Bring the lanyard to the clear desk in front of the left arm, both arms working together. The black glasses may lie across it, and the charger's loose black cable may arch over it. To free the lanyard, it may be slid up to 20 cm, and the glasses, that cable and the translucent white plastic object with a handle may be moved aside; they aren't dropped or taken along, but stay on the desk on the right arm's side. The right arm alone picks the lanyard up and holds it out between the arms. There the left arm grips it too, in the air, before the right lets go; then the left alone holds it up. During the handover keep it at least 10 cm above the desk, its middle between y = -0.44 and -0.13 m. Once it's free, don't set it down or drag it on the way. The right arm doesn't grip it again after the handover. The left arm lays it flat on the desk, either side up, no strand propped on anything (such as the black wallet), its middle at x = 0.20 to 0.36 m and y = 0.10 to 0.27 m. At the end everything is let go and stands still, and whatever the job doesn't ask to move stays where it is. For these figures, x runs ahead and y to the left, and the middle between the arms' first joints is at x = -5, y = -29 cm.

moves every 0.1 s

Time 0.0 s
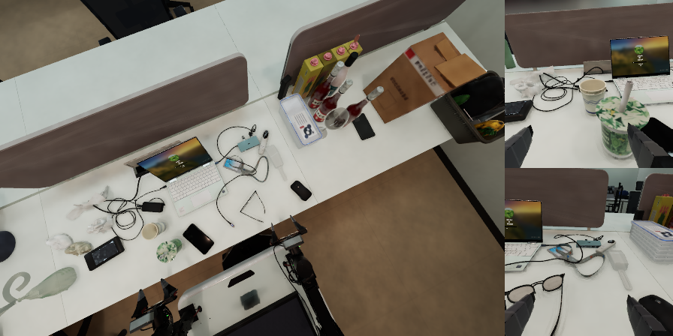C581 R532673219465507593594500535088 L394673152456505590590502544088

R499504509494502501460
R498508518489503502460
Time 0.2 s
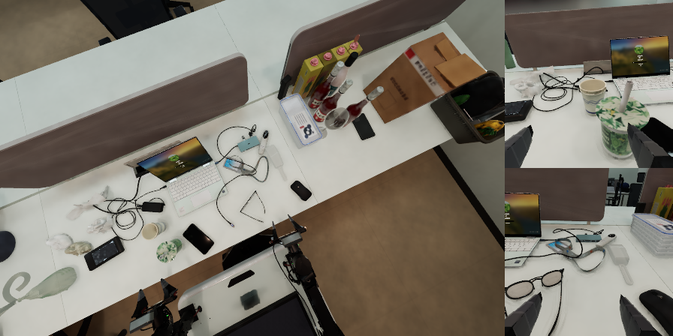C581 R532676221466515593594502534064 L394673152456505590590502544088

R497507532483506505460
R495506541480507507472
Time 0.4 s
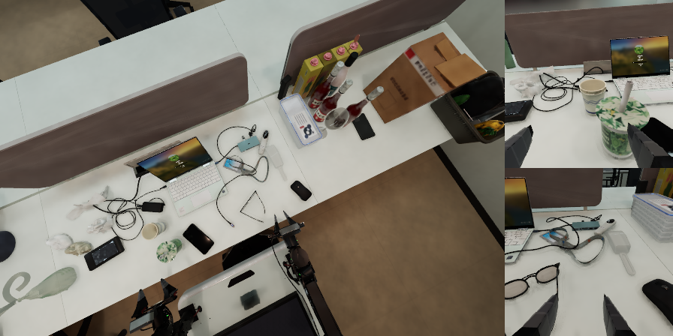C581 R531679227470528591595507529037 L394673152456505590590502544088

R494509547476509508485
R493512548474509508495
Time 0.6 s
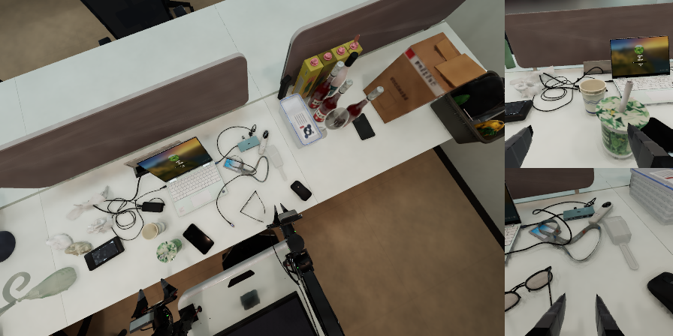C581 R530682236474543587597515521027 L394673152456505590590502544088

R493516548472509508500
R494520546471509508500
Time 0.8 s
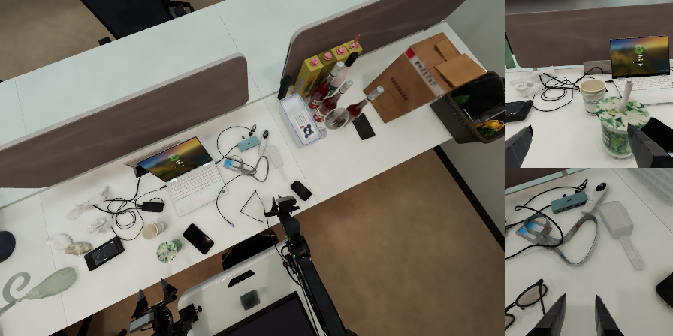C581 R529685246477557579597522512027 L394673152456505590590502544088

R494522544470509507500
R494523543469509507500
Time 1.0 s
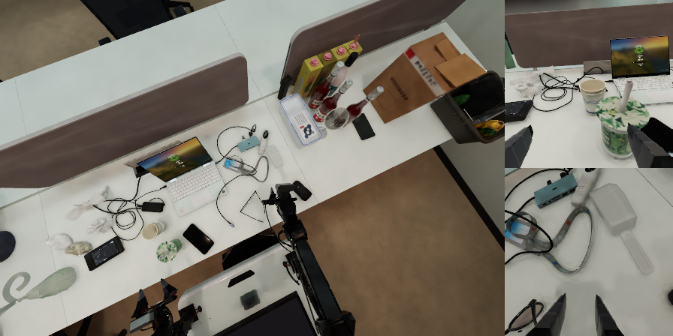C581 R527689256480570568596527501027 L394673152456505590590502544088

R494522539469508507500
R495522536470508506500
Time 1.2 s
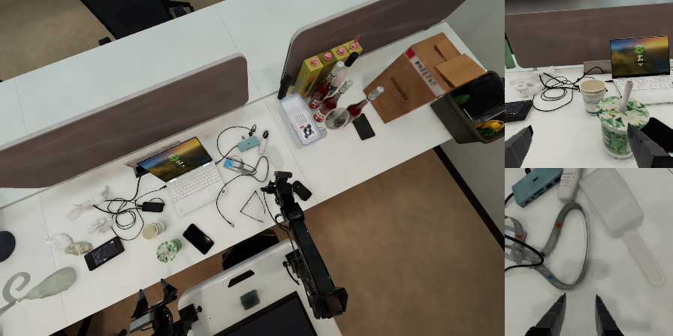C581 R526693265480581555595529490027 L394673152456505590590502544088

R496517525476506505500
R498513515482505504500
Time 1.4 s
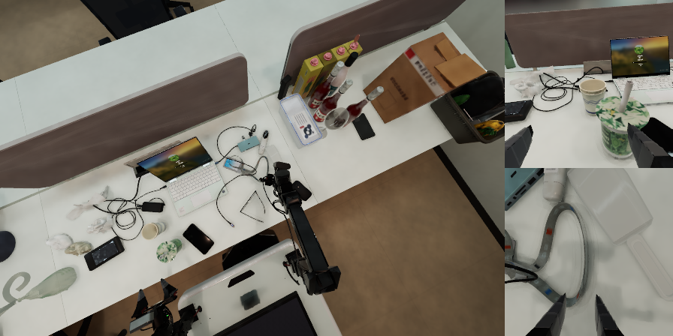C581 R525696270481588543594530482027 L394673152456505590590502544088

R499506505490503503500
R500502499496501501500
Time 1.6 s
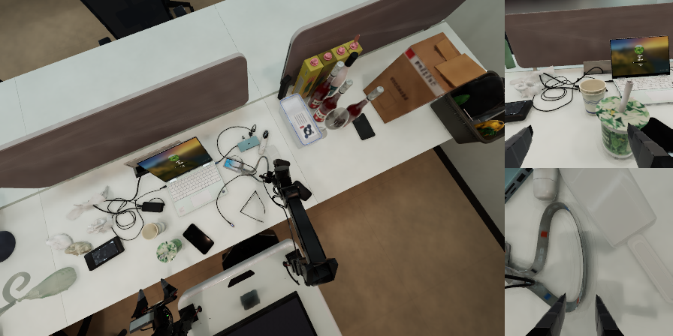C581 R525698271480590539593529479027 L394673152456505590590502544088

R500499498
R500498499
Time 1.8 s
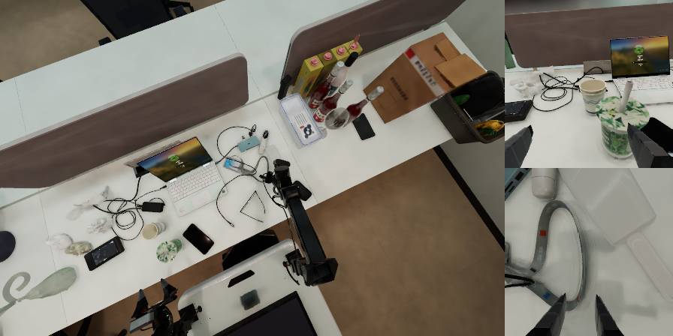C581 R525698271480590539593529479027 L394673152456505590590502544088

R500498499
R500498499
R500498500
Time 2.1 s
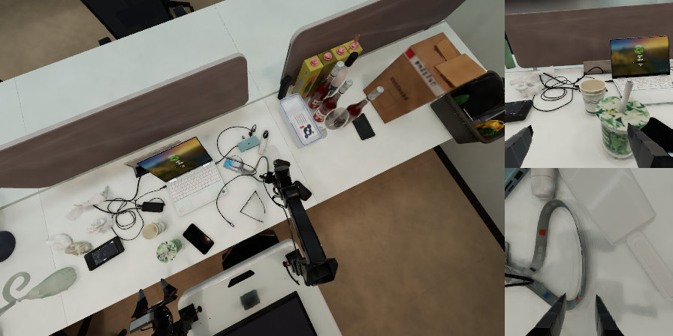C581 R525698270480590538593529479027 L394673152456505590590502544088

R500498500
hold
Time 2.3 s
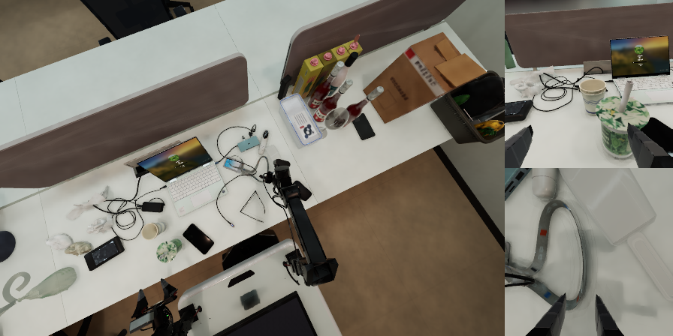C581 R525697271480590538593530479027 L394673152456505590590502544088

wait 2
R497509504
R495519508
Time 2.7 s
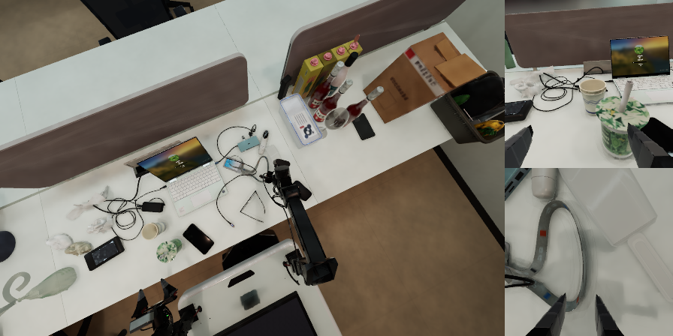C581 R525699271480590538593530479027 L394673152456505590590502544088

R494525511501499500500
R494526511
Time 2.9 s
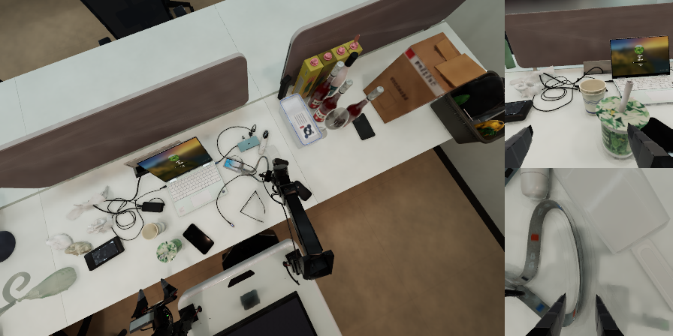C581 R524703273480590538593530478027 L394673152456505590590502544088

R494522511
R494520510
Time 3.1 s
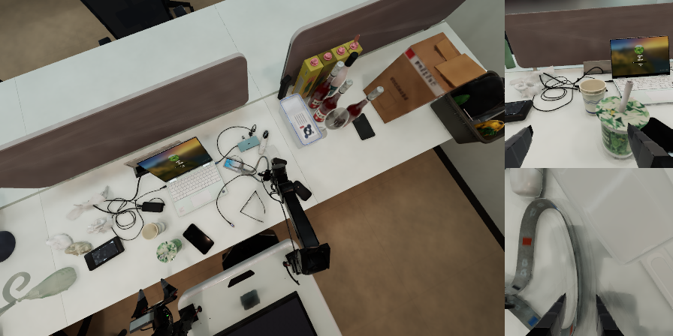C581 R523707274480590538593530479027 L394673152456505590590502544088

R496512506
R498504504
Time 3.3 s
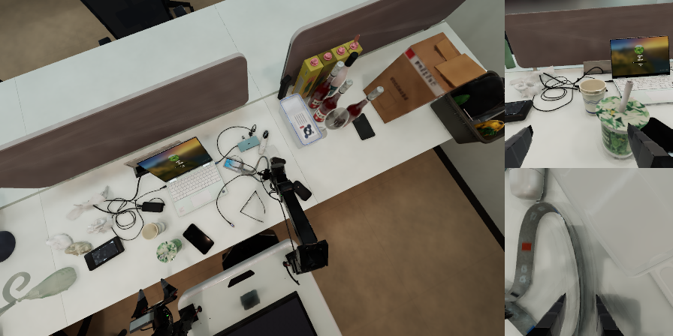C581 R522709276479590539593530480027 L394673152456505590590502544088

R499505500500500499474
R499505499500500499474
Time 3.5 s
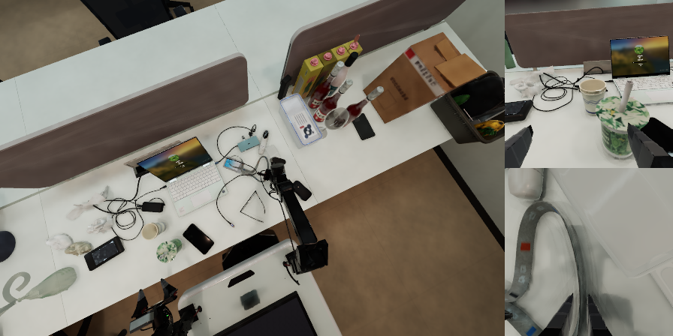C581 R522709276479590539593530480007 L394673152456505590590502544088

R500504500500500499488
R500504500
